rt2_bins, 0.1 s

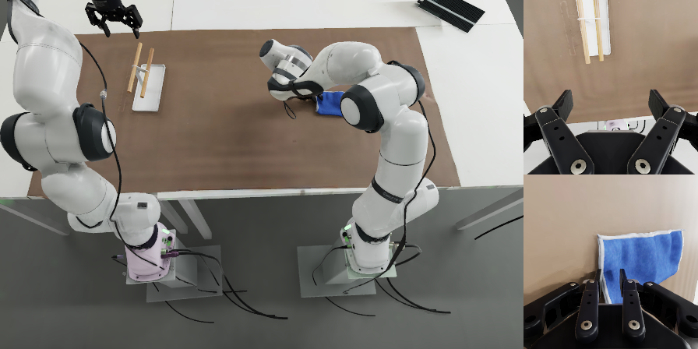R 528 -264 22, -5 -62 -78, -8 -78 62, 27. L 521 395 377, -5 -1 -100, -11 -99 2, 89. Camera -309 -11 1167, 40 -1 -91, -3 -100 0

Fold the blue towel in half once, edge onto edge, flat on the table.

0 128 128 128 128 128 128 177 128 128 128 128 128 128 0
